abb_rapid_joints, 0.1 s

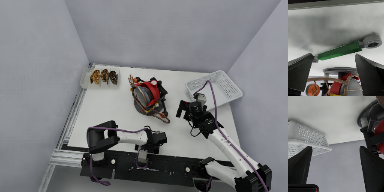R joints 30 64 50 -29 20 27, 292 -188 179, 77 4 -64, 5 99 13, 91. L joints -72 102 56 -40 -9 113, 159 22 16, 17 -2 -98, 7 100 -1, 92. Camera -130 46 985, 53 3 -84, 9 -100 2
T_ROB_R: MoveAbsJ [29.9,63.5,50.2,-29.0,20.2,27.4], vmax, fine, tool0;
T_ROB_R: g_MoveTo 91.2;
T_ROB_L: MoveAbsJ [-71.6,101.7,56.2,-40.0,-9.1,112.8], vmax, fine, tool0;
T_ROB_L: g_MoveTo 91.8;

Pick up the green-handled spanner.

T_ROB_L: MoveAbsJ [-71.6,101.3,54.8,-38.5,-9.2,112.8], vmax, fine, tool0;
